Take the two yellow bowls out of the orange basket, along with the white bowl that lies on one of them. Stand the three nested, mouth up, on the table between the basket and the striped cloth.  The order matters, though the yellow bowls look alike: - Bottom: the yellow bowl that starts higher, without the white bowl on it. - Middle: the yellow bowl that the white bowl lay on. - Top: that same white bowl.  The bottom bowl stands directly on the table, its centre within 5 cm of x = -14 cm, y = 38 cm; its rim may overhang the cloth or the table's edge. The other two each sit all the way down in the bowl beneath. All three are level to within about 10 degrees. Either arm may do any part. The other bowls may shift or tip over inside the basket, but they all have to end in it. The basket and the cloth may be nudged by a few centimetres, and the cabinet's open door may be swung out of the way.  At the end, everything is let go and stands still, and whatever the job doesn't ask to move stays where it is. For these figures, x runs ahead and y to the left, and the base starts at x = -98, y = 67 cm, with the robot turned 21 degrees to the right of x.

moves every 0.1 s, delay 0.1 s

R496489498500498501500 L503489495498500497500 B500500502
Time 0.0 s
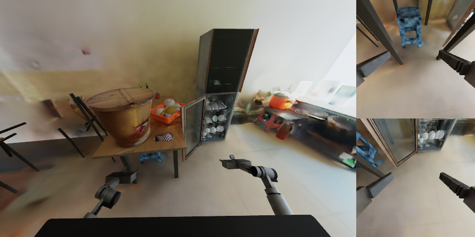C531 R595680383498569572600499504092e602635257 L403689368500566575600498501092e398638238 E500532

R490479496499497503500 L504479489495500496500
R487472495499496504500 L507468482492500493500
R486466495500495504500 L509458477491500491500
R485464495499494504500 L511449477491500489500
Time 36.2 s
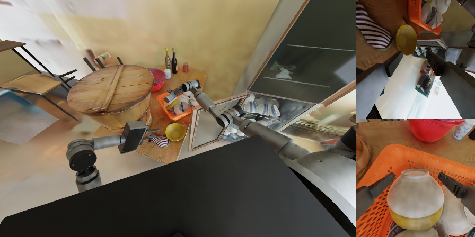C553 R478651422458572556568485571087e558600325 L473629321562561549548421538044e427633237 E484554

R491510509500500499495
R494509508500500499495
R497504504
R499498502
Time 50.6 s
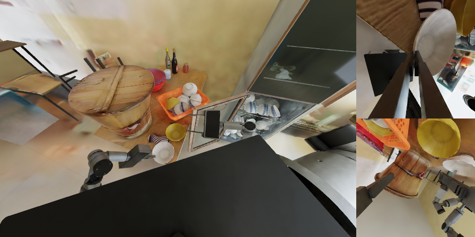C553 R516632341409530527492551414091e574634257 L464668299550584523575445537002e414638222 E484554

hold
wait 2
R498497503504499498500 L500499500500500500519
R497493506507499496500 L500499500500500500519
R496489510511498493500 L500499500500500500519
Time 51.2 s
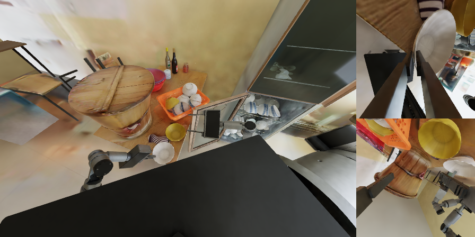C553 R516631341409531527494554416091e575634258 L464668299550584523575445537013e414638222 E484554

R495486513515497490500 L500500499499500500507
R493483519519497488500 L494491497
R490482524522496487500 L489481496
R488484530523496486500 L490471500502499499500
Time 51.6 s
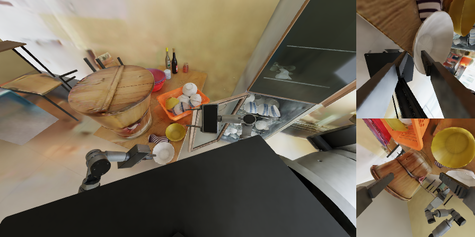C553 R513625348413538532507573432091e575635266 L463665298550583523575445537026e413637223 E484554

R486487534524496485500 L492463504502497498500
R485489535524495485500 L505459518504494494509
R486492535522494484500 L517458530506492491509
R487497535521492483500 L520459532506492491509
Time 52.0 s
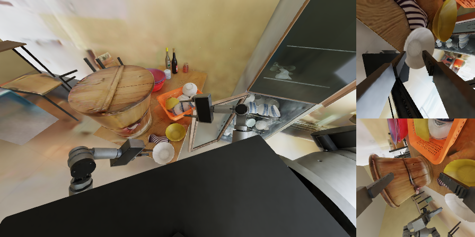C553 R507620362419543540529589464091e576634280 L462650303553580529569439539033e415636230 E484554

R488499533520490482500 L521459533506492491505
R489502532518490482500 L518464529505492492506
R489503532518489482500 L515469525505493493500
R490505530518489481500 L511477518504496495500
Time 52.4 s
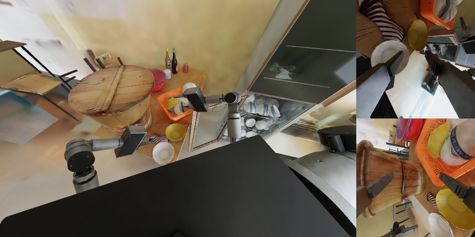C553 R501621376425551543555583498091e578630297 L470634316558569543556428541042e423633238 E484554

R490506529517489480500 L508485512502497497500
R490506529517488480500 L504492506
R491507529516488481500 L501498501
R491507529516489481500
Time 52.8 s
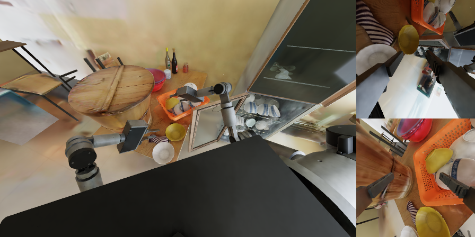C553 R496624388434560545574560531091e579623310 L473628321559565547551424541043e426632241 E484554

R491508529516488480500
R491509528516488480500
R490510528516489481500
R488517527515490482500
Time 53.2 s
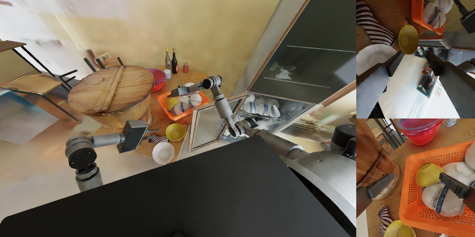C553 R492629401444566550579525556091e577616320 L473628321559565547551424541043e427632241 E484554

R487524527514490483500
R485529524511491486500 Le505499500
R486535521508493489500 Le505499500
R489528515506496492500
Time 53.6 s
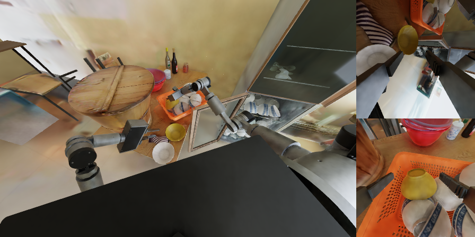C553 R486641412452568556573495569091e573611324 L473628321559565548551424541043e427632241 E484554

R493519510504498495500e487499495
R496508504502498498500e492501495
R497500499
R500500500
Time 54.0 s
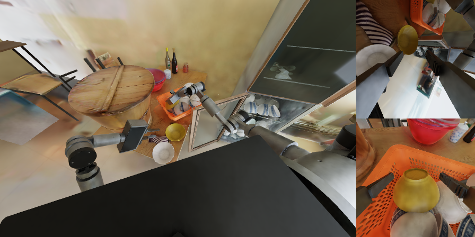C553 R483648416454567558569486571091e569610323 L473628321559565548551424541043e428632241 E484554

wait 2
R497508505501500500495
R493517510501499499495
R492519511
R492516510
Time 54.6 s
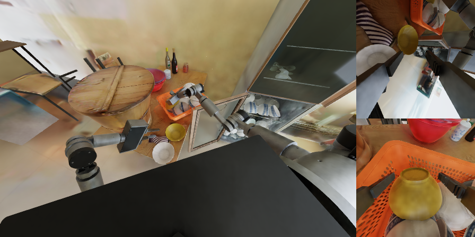C553 R482653419454567558569485571087e567609323 L473628321559565548551424541043e428632241 E484554

R493512509500500500495
R494507507500500500495
R497504503
hold
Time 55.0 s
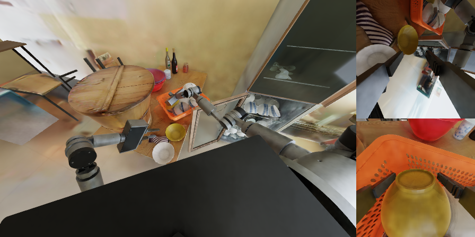C553 R479657422454568558569485571083e563606325 L473628321559565548551424541043e428632241 E484554

R499499500500500500460
R500499500500500500460
R500499500500500500460
R500500500500500500460
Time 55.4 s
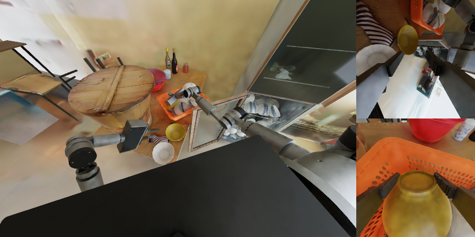C553 R478657422454567558568485571068e562605325 L473628321559565548551424541043e428632241 E484554

R500500500500500500460
R500499500500500500460
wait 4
R497489502
R494478504
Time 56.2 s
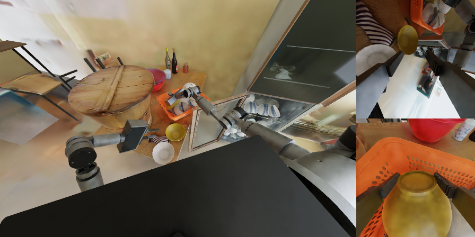C553 R478657422454567558569485571068e562605325 L473628321559565548551424541043e428632241 E484554

R493470504
R493465504
R496457495497502504490
R499450487493504508490
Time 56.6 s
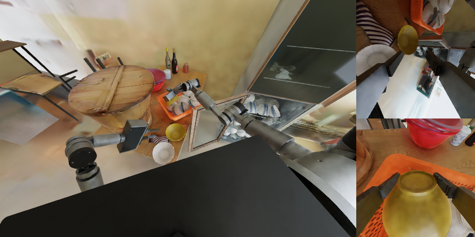C553 R476644422454568557569486571068e561600327 L473628321559565548551424541043e428632241 E484554

R503450481490506511490e498500498
R505449476489507512490e496501496
R508458475487508513490
R506468473487508515490
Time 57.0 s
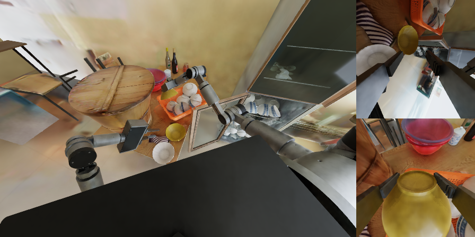C553 R477622413448569551576509565068e561600327 L473628321559565548551424541043e428632241 E484554

R507480475487509515490
R508490476486508515490
R508495476486508515490
R508497477486509515490e496518481
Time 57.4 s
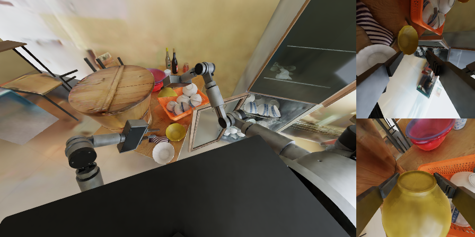C553 R480614402439566544578539549068e562605324 L473628321559565548551424541043e428632241 E484554

R508498477486508515490e495517480
R508499476486508515490
R508498476486508515490
R507499476486508515490
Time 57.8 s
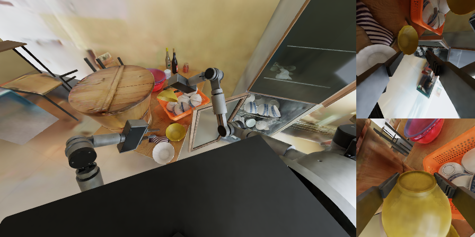C553 R484613393430560539571565528068e562613316 L473628321559565548551424541043e428632241 E484554

R506500477485508515490
R506502477485508514490
R506503476485508514490
R505504476485507515490
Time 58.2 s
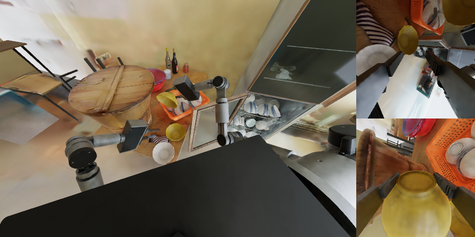C553 R487612383423552536557582502068e561619306 L473628321559565548551424541043e428632241 E484554

R504507476484507514490
R503508476484507514490
R502509477484507514490
R502512477483506514490
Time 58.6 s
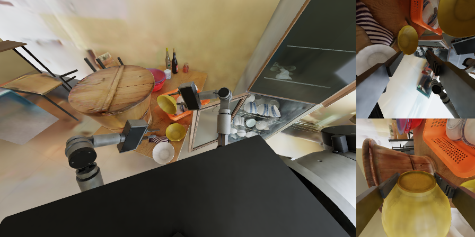C553 R489615372416543533537590476068e558625292 L473628321559565548551424541043e428632241 E484554

R502513477483506514490
R501514476483506513490
R500516476483505513490
R499517477483505513490
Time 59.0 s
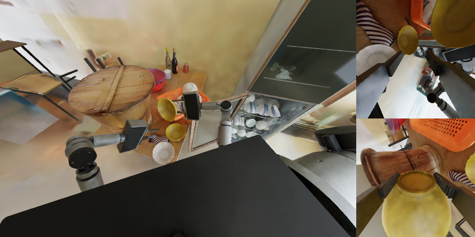C553 R490620362411535531516585450068e555627277 L473628321559565548551424541043e428632241 E484554

R499518477483505513490
R499519476482505514490
R499520476482505514490
R499519477482505513490
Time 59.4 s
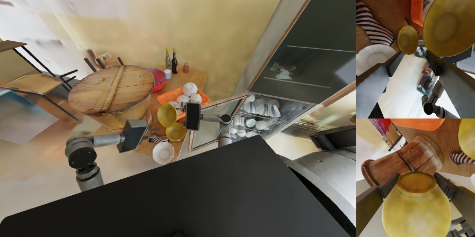C553 R490628353408525530495570429068e553626262 L473628321559565548551424541043e428632241 E484554

R499519477482505513490e501496470
R499519477483505513490e504496470
R500517480485504511490
R499514483487503510490
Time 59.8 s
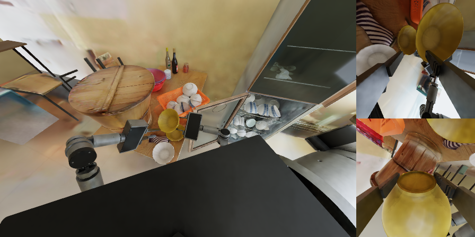C553 R490636344407516533478547415068e552624249 L473628321559565548551424541043e428632241 E484554

R499509488491502507490
R499506492494502505490e507501489
R500503496497501503490e508503493
hold
